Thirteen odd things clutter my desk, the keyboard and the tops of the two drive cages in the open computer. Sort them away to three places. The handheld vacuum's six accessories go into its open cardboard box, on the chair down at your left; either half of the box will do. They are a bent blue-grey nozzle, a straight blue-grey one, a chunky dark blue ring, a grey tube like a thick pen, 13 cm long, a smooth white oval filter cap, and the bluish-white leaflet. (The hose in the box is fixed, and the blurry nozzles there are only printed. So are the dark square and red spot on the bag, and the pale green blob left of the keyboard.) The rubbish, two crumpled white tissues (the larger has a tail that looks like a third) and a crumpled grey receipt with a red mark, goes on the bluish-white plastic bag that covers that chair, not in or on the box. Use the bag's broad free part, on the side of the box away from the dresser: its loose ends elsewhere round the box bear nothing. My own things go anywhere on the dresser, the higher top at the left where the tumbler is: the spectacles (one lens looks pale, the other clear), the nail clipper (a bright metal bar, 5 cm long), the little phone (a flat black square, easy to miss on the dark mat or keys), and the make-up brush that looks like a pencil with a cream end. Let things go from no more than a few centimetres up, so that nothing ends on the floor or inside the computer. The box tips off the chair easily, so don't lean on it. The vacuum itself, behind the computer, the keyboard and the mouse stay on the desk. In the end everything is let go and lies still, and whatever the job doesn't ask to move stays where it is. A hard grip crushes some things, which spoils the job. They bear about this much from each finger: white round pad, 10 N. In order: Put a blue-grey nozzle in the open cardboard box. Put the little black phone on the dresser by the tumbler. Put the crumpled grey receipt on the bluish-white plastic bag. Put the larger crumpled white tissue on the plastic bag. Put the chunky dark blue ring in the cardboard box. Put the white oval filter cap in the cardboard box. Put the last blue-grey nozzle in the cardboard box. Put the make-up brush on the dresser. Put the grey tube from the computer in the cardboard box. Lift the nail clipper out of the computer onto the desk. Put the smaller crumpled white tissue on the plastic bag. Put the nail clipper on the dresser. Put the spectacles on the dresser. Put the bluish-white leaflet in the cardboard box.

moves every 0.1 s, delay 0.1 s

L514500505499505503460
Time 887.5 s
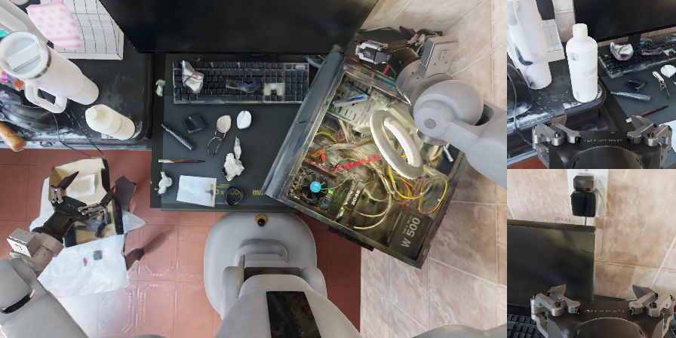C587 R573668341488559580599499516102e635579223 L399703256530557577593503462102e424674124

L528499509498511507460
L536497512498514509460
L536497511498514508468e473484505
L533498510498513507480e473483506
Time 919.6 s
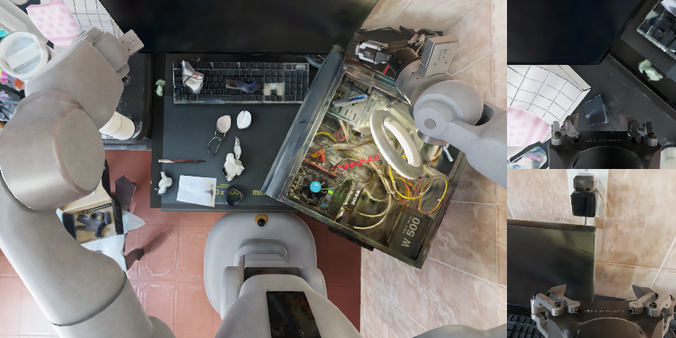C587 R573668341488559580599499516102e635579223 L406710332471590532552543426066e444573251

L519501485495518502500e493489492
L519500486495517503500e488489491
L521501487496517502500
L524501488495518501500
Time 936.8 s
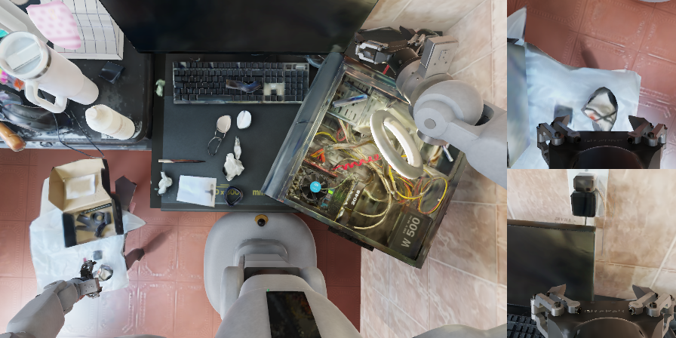C587 R573668341488559580599499516102e635579223 L353806161496600496526498403094e381642160

L531450514499505497500
L535453519499510498500
L544461527500512498500
L548466525500512497500
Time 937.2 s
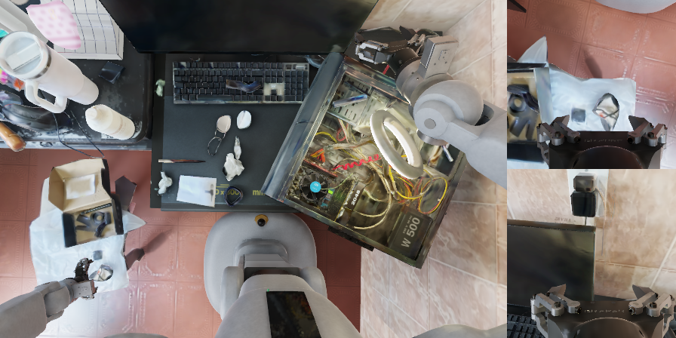C587 R573668341488559580599499516102e635579223 L361785168496600497517498401094e374619175

L549468525500511497500
L545467525499511498500
L547467527499511498500
L546467528500512498500
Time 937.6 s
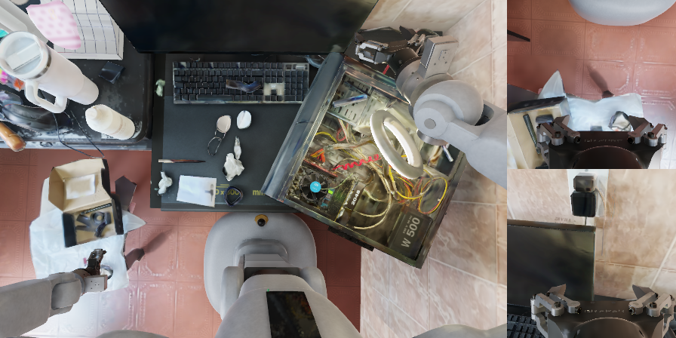C587 R573668341488559580599499516102e635579223 L378772179497600497500497400094e376606193

L546467528500512498500e517472540
L545467527500511498500e519472538
L545467528500512498500
L545467528500512498500
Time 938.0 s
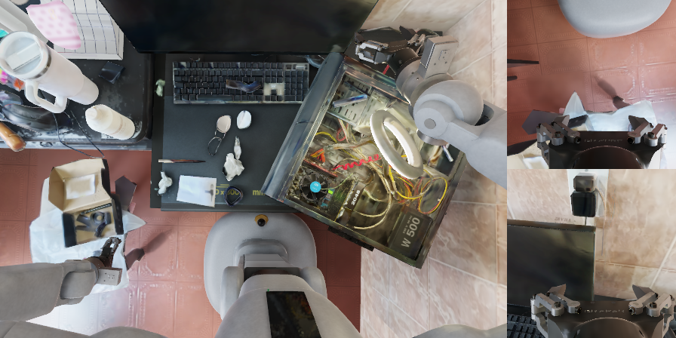C587 R573668341488559580599499516102e635579223 L394758191498600498484497401094e382594208

L545466530500512498500
L544466529500511499500
L543467529501511499500
L545467529501510498500
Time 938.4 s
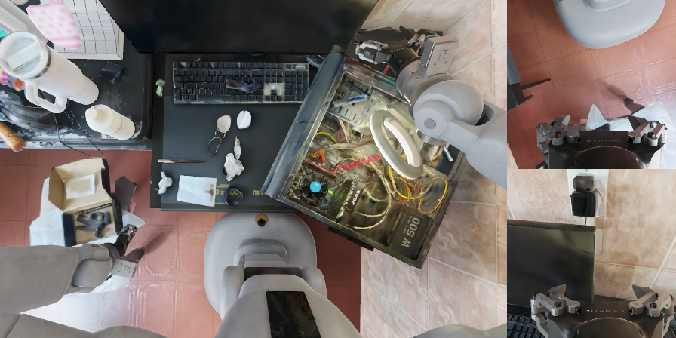C587 R573668341488559580599499516102e635579223 L410745203499600498468497405094e391582217

L540471527500509499500
L536475525500508499500
L531479522500507499500
L528481520501507499500
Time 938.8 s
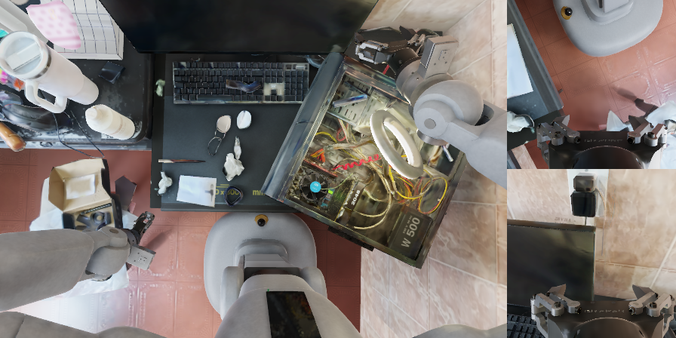C587 R573668341488559580599499516102e635579223 L424734214500600498457498410094e399572221

L528483519501507499500
L528483518500507499500
L527484520500508499500
L528485521501508499500
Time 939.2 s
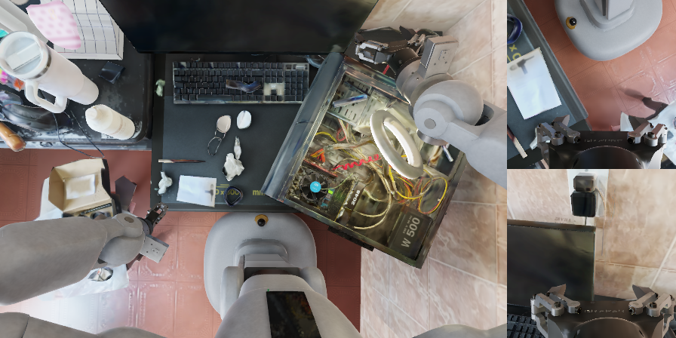C587 R573668341488559580599499516102e635579223 L435727221500600498449498414094e405566222

L528486520501507500500
L528486520500508500500
L528488521500508499500
L527489522501507499500
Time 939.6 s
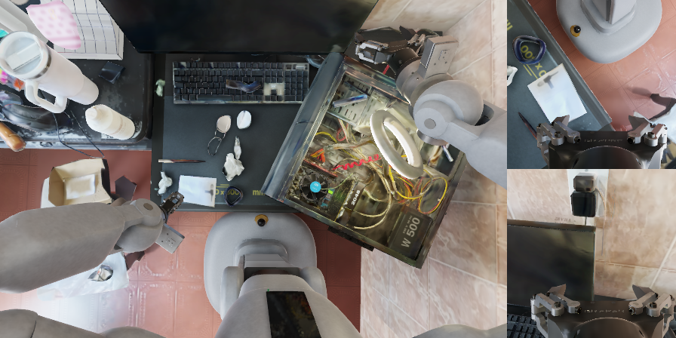C587 R573668341488559580599499516102e635579223 L446721229501600498440499420094e410563225

L527490522501505500500
L528491522500503500500
L529494523500503500500
L529495524501503500500
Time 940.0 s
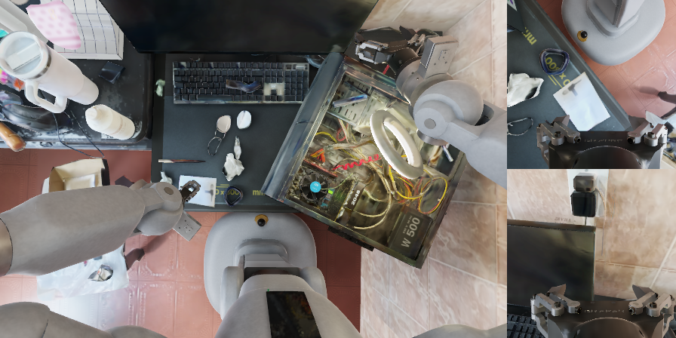C587 R573668341488559580599499516102e635579223 L457718238501600498435499424094e416562229

L529497523501503500500
L528499523
L528500524501502500500
L528500524501503500500
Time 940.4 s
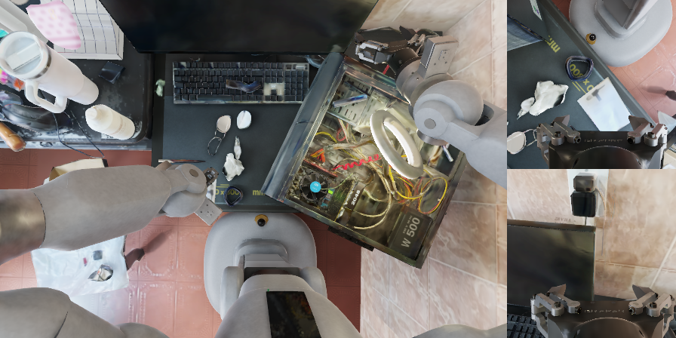C587 R573668341488559580599499516102e635579223 L468716246501600498433499426094e424563236

L529500524
L529500522500502499500
L519500515
L515500513
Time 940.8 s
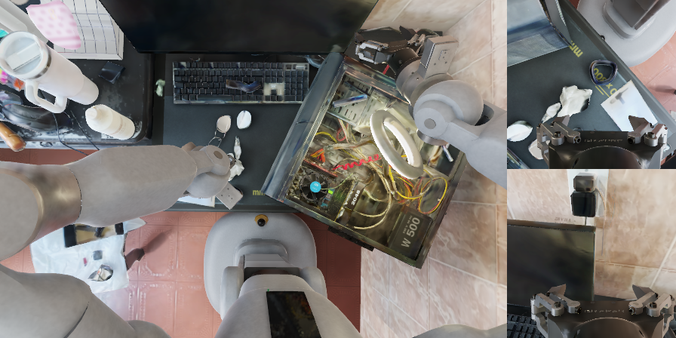C587 R573668341488559580599499516102e635579223 L479716255502600498431500428094e431565242

L516501511500501500500
L518501513
L513500509
L509504506
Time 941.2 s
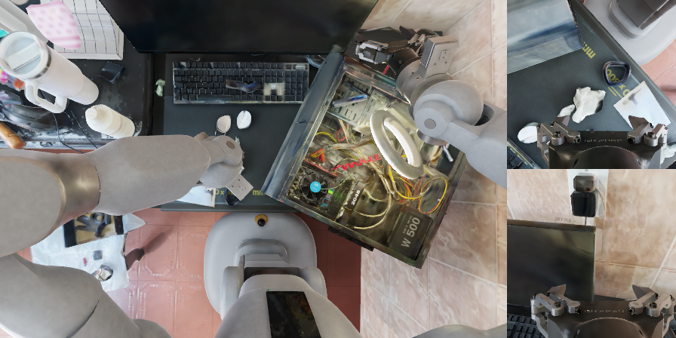C587 R573668341488559580599499516102e635579223 L484716260502600499430500428094e435566244

L507508503500501500500
L505509502
L505506503e497511506
L504505503e495511505
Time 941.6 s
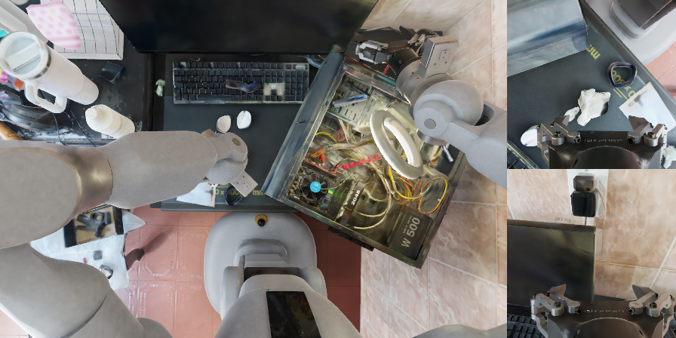C587 R573668341488559580599499516102e635579223 L486719261501600498429500429094e437569247

L504505502
L504505502
L504505502
L503503502
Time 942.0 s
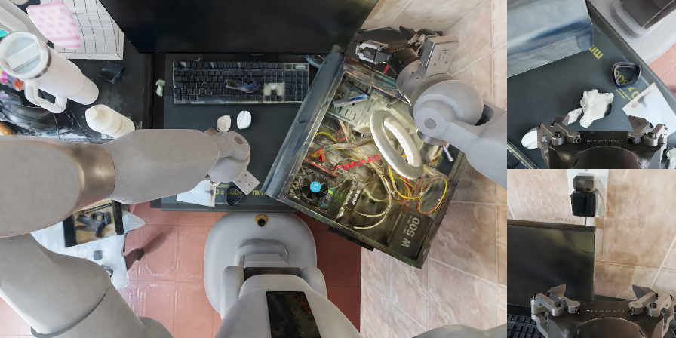C587 R573668341488559580599499516102e635579223 L487721262502600498430500429094e436571248

L502501501
Le497504501
Le497504501
hold
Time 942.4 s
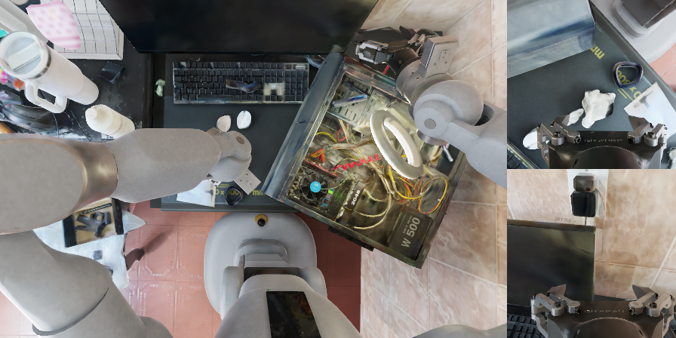C587 R573668341488559580599499516102e635579223 L488721262502600499429500429094e437572249

hold
hold
L501506498500508500500
L502511497500514500500
L501518495499511500500
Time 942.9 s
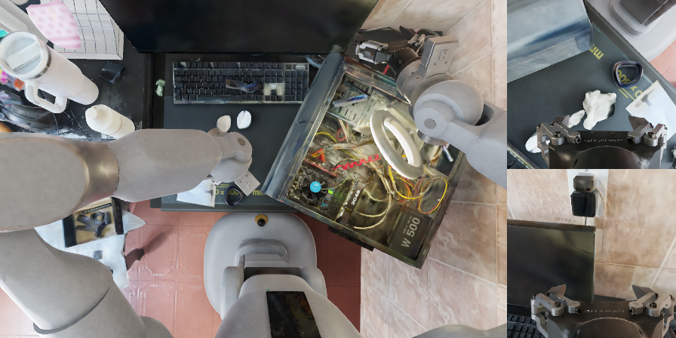C587 R573668341488559580599499516102e635579223 L488723262502600499424501435094e437574250

L500523497499506500500
L499525498e499524511
L499522499e495524509
L500517500
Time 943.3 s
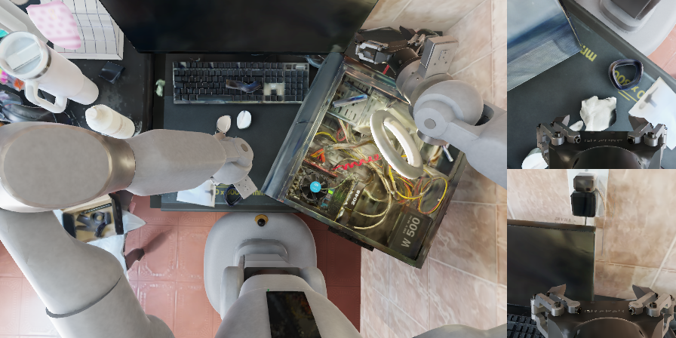C587 R573668341488559580599499516102e635579223 L488732261501600498419500441094e440580253

L500509501
L500508502
L499509502
L499510500e495513503
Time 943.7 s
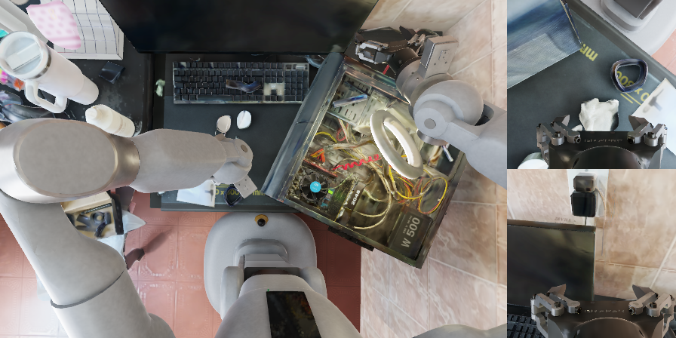C587 R573668341488559580599499516102e635579223 L489736261502600498419500441094e439584255

L499508501e493513502
L500506500
L500505501
L499506501
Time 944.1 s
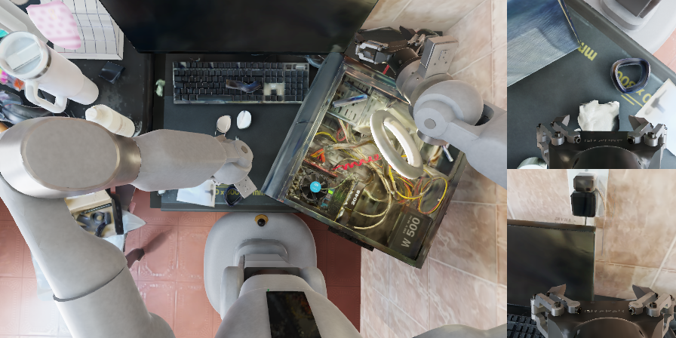C587 R573668341488559580599499516102e635579223 L488739261502600497419500441094e438588256

L499506501
L499504501
L499502501e496505500
Le496504500
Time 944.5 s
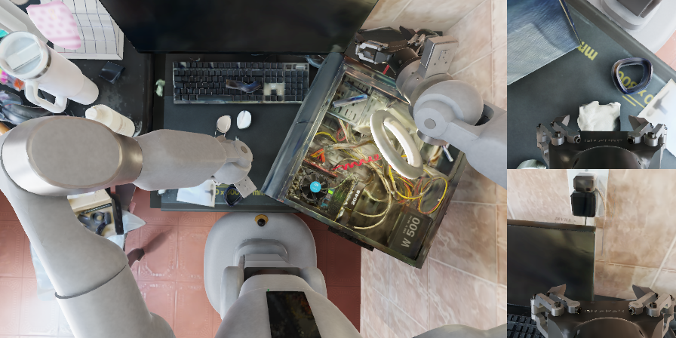C587 R573668341488559580599499516102e635579223 L488741261502600498419500441094e438590257

hold
hold
L499500501501500500460
L499500500500500500460
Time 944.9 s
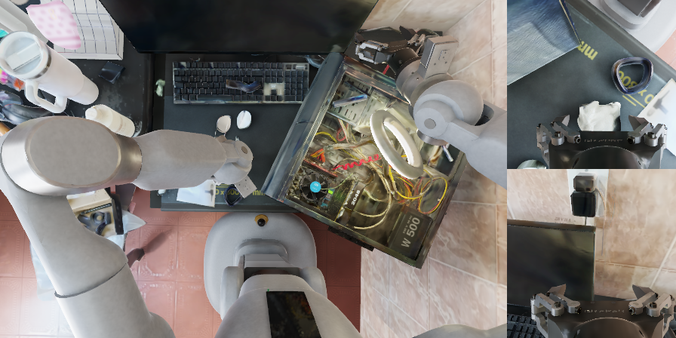C587 R573668341488559580599499516102e635579223 L488741261502600498419500441090e437591257

L500500499500500500460
L500500499500500500460
L501500500500500500460
L501500499500500500460
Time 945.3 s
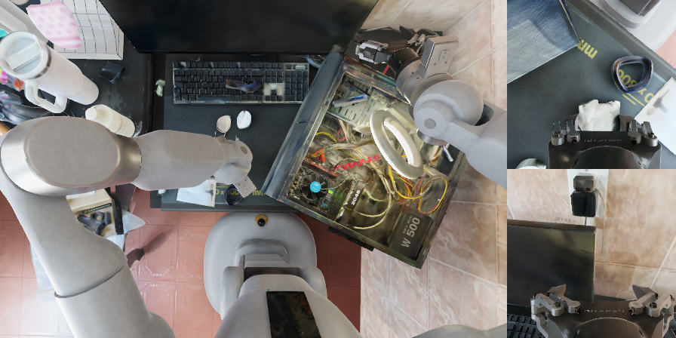C587 R573668341488559580599499516102e635579223 L488741261501600498419500441063e437590256

L500500499500500500460
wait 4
L496477498
L492454495
L483460491501497501490
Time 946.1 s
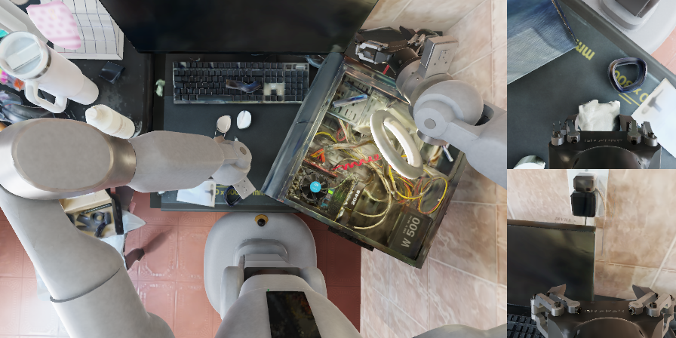C587 R573668341488559580599499516102e635579223 L487735260501600498420500441063e435587255

L475479482500495501490
L480493483499497501490
L481495486500497501490
L475495485501496501490
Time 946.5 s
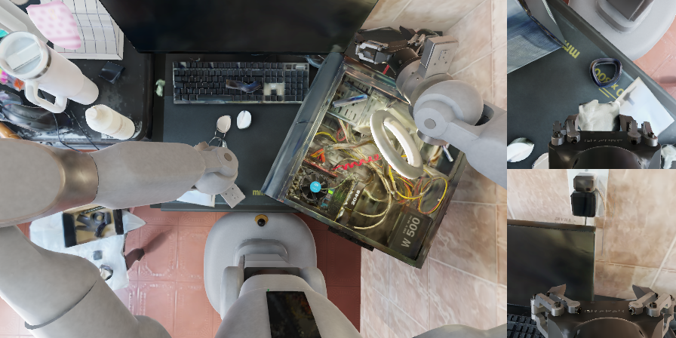C587 R573668341488559580599499516102e635579223 L479727255500600499423499437063e426578248

L468494481500495502490
L469494480500495502490
L469494481500495501490
L469494479500495501490
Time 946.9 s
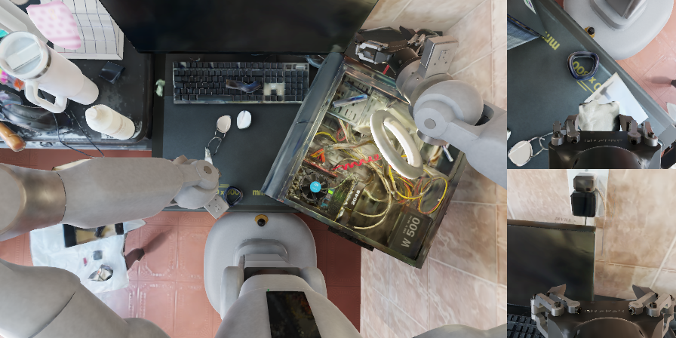C587 R573668341488559580599499516102e635579223 L467724249498600499427498431063e418575241

L470494480500495501490e484486480
L470494480500495501490e487485479
L469495480500495502490
L469496479500495502490
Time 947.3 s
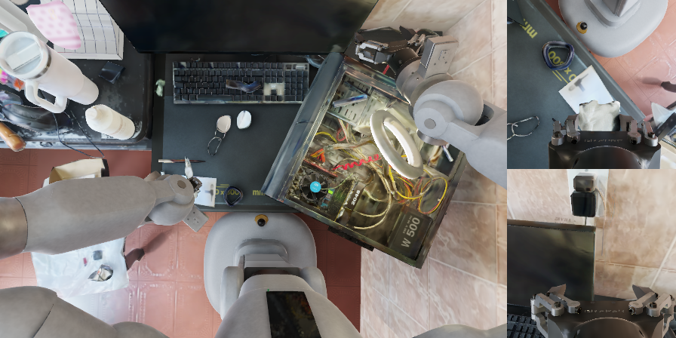C587 R573668341488559580599499516102e635579223 L456722242497600500432498427063e412571234

L469497481501494501490
L469498482501494501490
L469500481500494502490
L469501482500494502490e493491483
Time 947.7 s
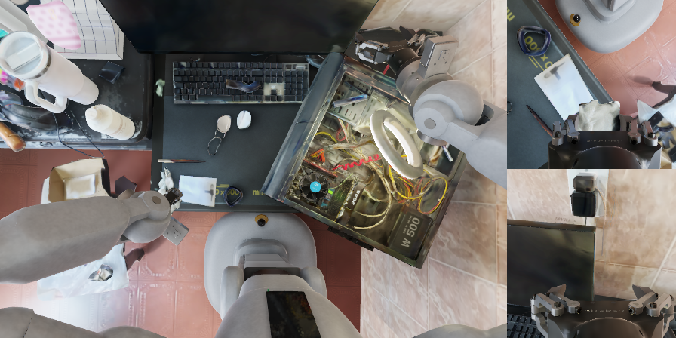C587 R573668341488559580599499516102e635579223 L442721234494600501439497421063e404567223

L468503483500494501490e495491484
L468504483500495501490
L467506483500495502490
L468507483500494502490
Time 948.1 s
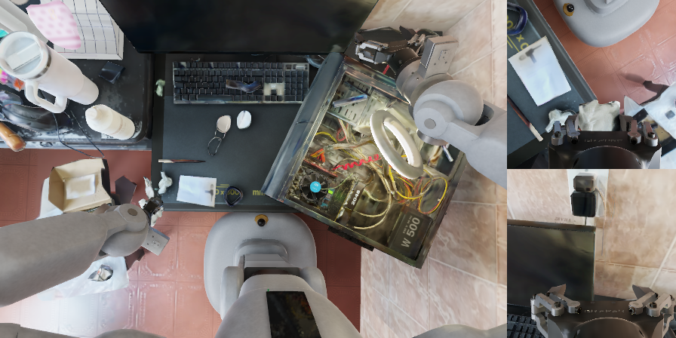C587 R573668341488559580599499516102e635579223 L429723227492600501445496417063e402565217

L468508484501494501490
L467509486501494501490
L467510486500494502490
L467511488500495502490
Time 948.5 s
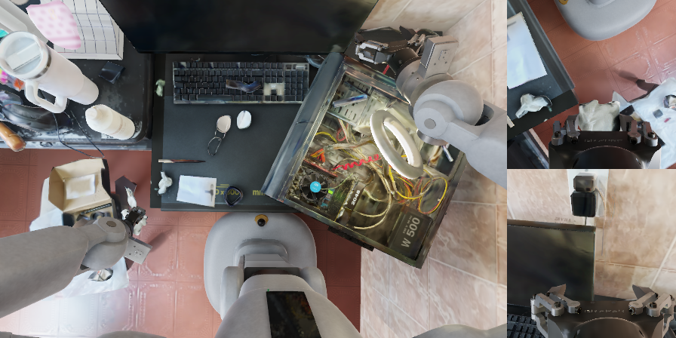C587 R573668341488559580599499516102e635579223 L417726220490599501452496412063e399565213

L467513488500495501490
L467514488501495501490
L467514488501495502490
L467515486500495502490
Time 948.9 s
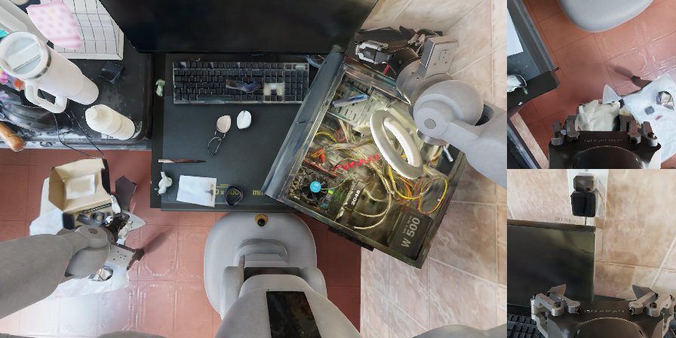C587 R573668341488559580599499516102e635579223 L404732216488599501458496409063e396568211

L467516488500495502490
L467516489500495502490
L467517489500495501490
L467518489500495501490
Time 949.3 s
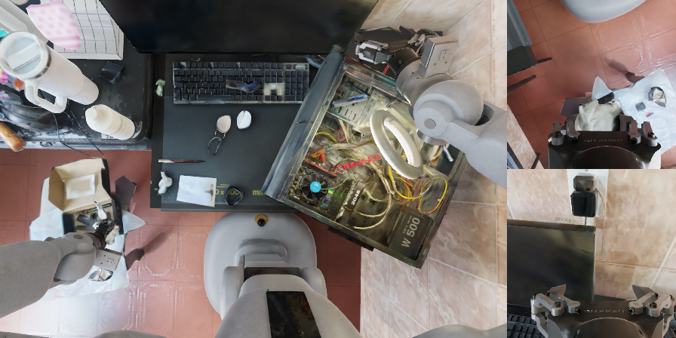C587 R573668341488559580599499516102e635579223 L394737211486599501464496407063e392572210

L466518490500496502490
L468518491501496502490
L468519490501496502490
L468520488500496501490
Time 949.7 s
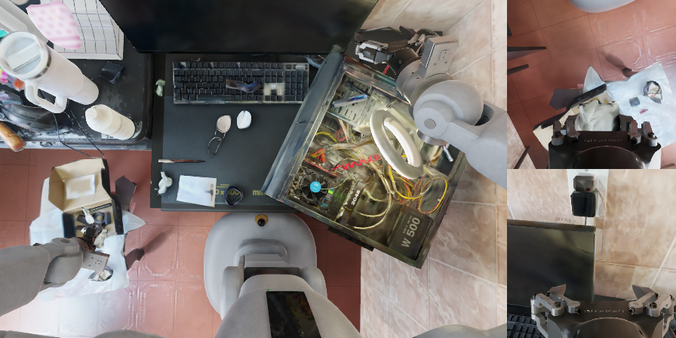C587 R573668341488559580599499516102e635579223 L382744207485599501470496405063e388579208

L468519489500496501490
L467519489500496502490
L468520489500496502490
L469520489501496502490
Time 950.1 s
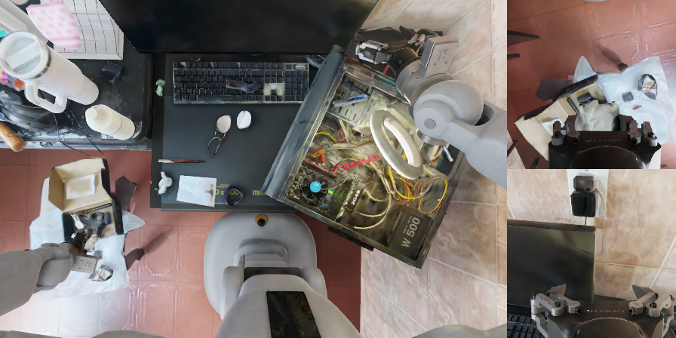C587 R573668341488559580599499516102e635579223 L369754201483599500476496403063e382588203

L469520490501496502490
L471520488500495502490
L471520489501495502490
L471521488501495501490
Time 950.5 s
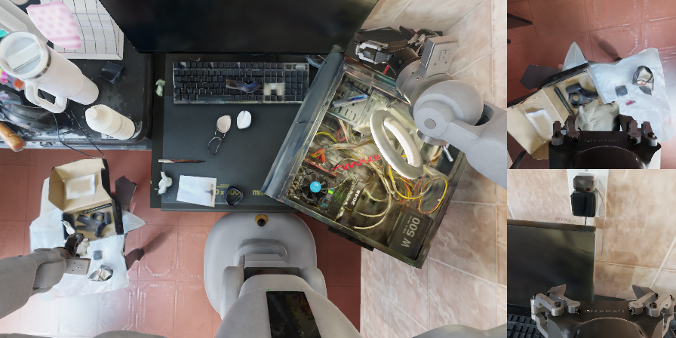C587 R573668341488559580599499516102e635579223 L359761197481598499482496402063e379596198

L471522486501495502490
L471522487501495502490
L474522485500494502490
L473522485500494503490
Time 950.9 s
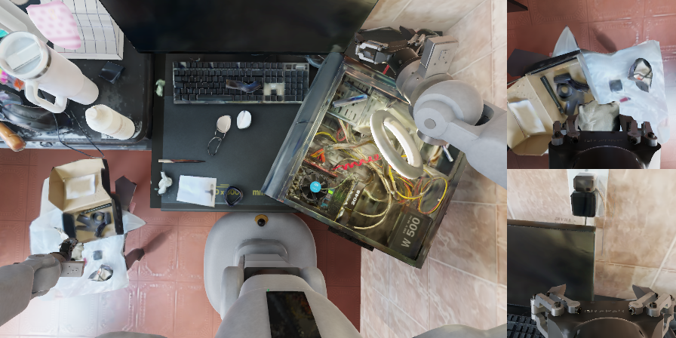C587 R573668341488559580599499516102e635579223 L349771190480598499490497401063e375607188

L476523485501494502490
L477524484501493502490
L478524484501493503490
L481524483502493503490
